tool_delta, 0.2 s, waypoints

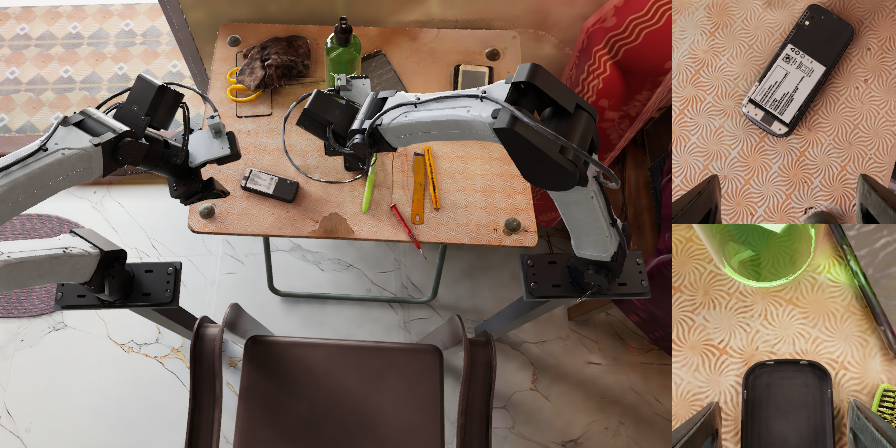R 18 863 502, -4 82 58, 100 -1 8, 63. L -215 813 388, 49 86 13, 28 -1 -96, 66. Camera 886, -1 94 34, 100 2 0

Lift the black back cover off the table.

R489504510499500500499 L501500501500501501501
